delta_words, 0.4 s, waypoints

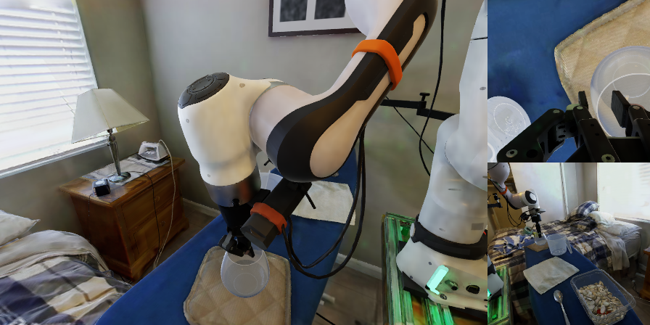R 20 362 382, 20 95 25, -61 32 -73, 31. Camera 438, 0 41 91, 100 0 0

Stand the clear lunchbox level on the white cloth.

R left 6 up 32 near 4 tipaway 0 open 1
